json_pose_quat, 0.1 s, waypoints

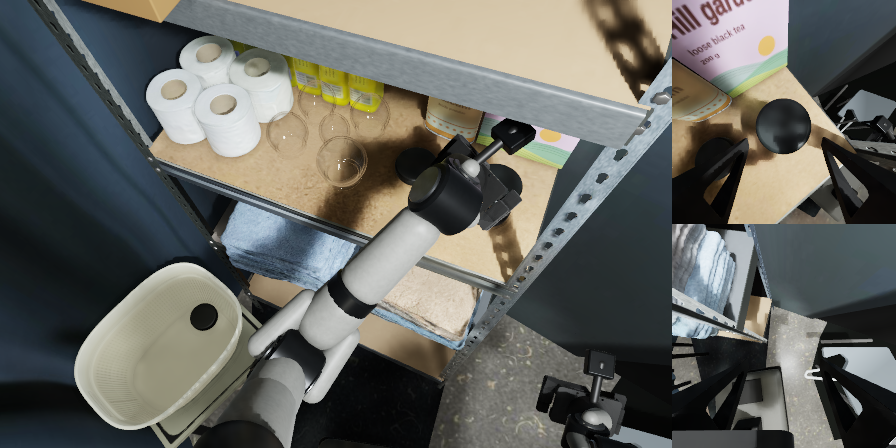R 359 -287 -219, 56 -7 -83, -13 -99 0, 89. L 587 -66 100, 41 -49 -77, -77 -63 -1, 89. Base. Camera 169 68 743, 45 13 -88, 14 -99 -7
{"right": {"position": [0.359, -0.287, -0.219], "rotation": [0.019, 0.954, -0.064, 0.293], "gripper": 0.089}, "left": {"position": [0.587, -0.066, 0.100], "rotation": [0.142, 0.848, -0.404, 0.311], "gripper": 0.089}, "base": [0.000, 0.000, 0.000]}

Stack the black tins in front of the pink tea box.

{"right": {"rotation": [0.018, 0.954, -0.062, 0.294]}, "left": {"position": [0.583, -0.056, 0.101], "rotation": [0.135, 0.858, -0.390, 0.307], "gripper": 0.090}, "base": [0.000, 0.000, 0.001]}
